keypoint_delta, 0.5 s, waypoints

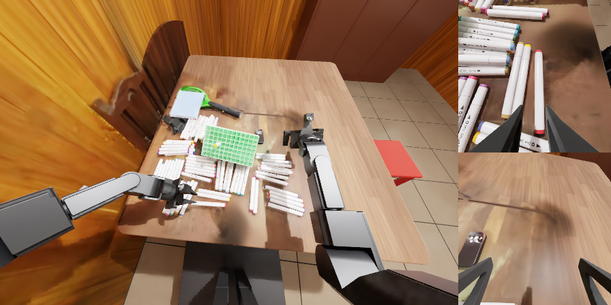R 302 503 391, 11 51 85, 99 -15 -4, 99. L -134 580 127, 71 70 -4, -6 1 -100, 26. Base. Camera 646, 0 87 50, 100 0 0

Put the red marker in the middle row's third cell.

R500500500504499500496501500 L496514496498503494499503503 B500500500
